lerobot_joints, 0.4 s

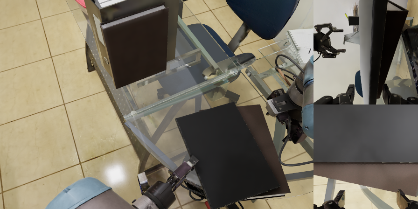R joints 50 -92 122 -121 -89 -305, 412 -476 125, 0 0 -100, 100 -8 0, 87. L joints 31 -32 119 -260 -98 -84, 424 -202 64, 40 -91 -13, 1 14 -99, 51. Camera 204 -3 871, 48 -19 -86, -38 -92 -1
{"right_j1.pos": 50.1, "right_j2.pos": -91.7, "right_j3.pos": 122.3, "right_j4.pos": -120.6, "right_j5.pos": -89.3, "right_j6.pos": -304.9, "right_grip.pos": 99, "left_j1.pos": 31.3, "left_j2.pos": -31.8, "left_j3.pos": 119.2, "left_j4.pos": -259.8, "left_j5.pos": -97.8, "left_j6.pos": -84.5, "left_grip.pos": 58}

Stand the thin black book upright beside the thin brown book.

{"right_j1.pos": 50.1, "right_j2.pos": -91.7, "right_j3.pos": 122.3, "right_j4.pos": -120.6, "right_j5.pos": -89.3, "right_j6.pos": -304.9, "right_grip.pos": 100, "left_j1.pos": 29.6, "left_j2.pos": -31.2, "left_j3.pos": 114.6, "left_j4.pos": -256.0, "left_j5.pos": -96.2, "left_j6.pos": -84.8, "left_grip.pos": 54}
